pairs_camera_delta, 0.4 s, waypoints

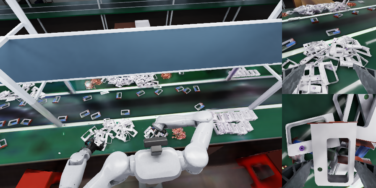R 170 340 1204, 7 45 89, -83 -47 31, 64. L -332 371 1030, 27 -26 93, 95 23 -22, 83. Camera 1224, -2 -62 -78

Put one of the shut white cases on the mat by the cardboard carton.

R: position x=-1 y=-2 z=-4 rotation rx=+0.1 ry=-0.4 rz=-0.4 grip=-13
